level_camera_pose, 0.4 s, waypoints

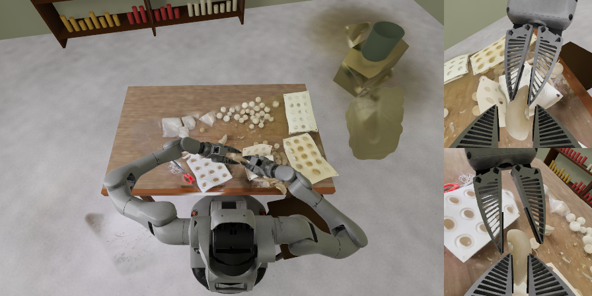R 102 1150 604, -56 61 56, 43 -37 83, 21. L 66 1144 618, 78 61 11, -16 37 -91, 53. Camera 1288, -2 86 51, 100 2 0
R525788401444561556543463583021 L517786405578561511484537409053

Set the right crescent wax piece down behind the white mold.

R526787401445561557543463582011 L516787405578562511483537409055
